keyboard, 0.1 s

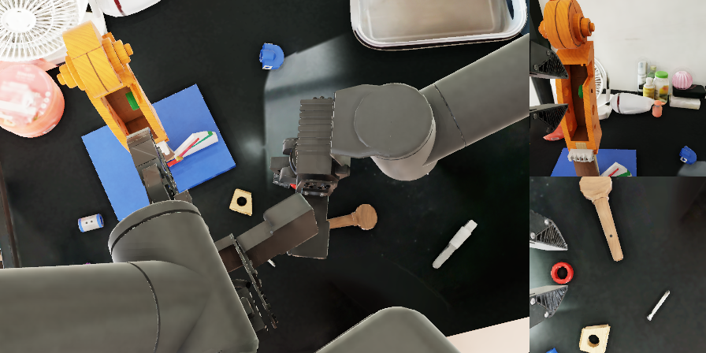R 54 892 157, 0 100 0, -99 0 10, 42. L -132 649 150, -37 50 78, 21 86 -46, 31. Camera 928, 0 98 18, 100 0 0

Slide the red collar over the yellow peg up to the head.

R> f4 w1
